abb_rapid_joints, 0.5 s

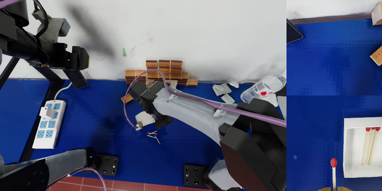R joints 50 100 64 -58 11 -65, 205 -34 44, 11 -17 -98, 90 44 2, 0. L joints 12 78 99 -84 7 12, 278 270 303, 47 -2 -88, -3 -100 0, 93. Camera 19 -5 628, 44 9 -89, 11 -99 -5
T_ROB_R: MoveAbsJ [50.2,99.8,63.9,-57.8,11.0,-65.1], vmax, fine, tool0;
T_ROB_R: g_MoveTo 0.1;
T_ROB_L: MoveAbsJ [12.2,77.9,98.7,-83.7,6.6,11.8], vmax, fine, tool0;
T_ROB_L: g_MoveTo 92.8;

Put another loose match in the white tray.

T_ROB_R: MoveAbsJ [50.2,104.6,67.8,-58.7,13.2,-65.4], vmax, fine, tool0;
T_ROB_R: g_MoveTo 0.0;
T_ROB_L: g_MoveTo 93.0;
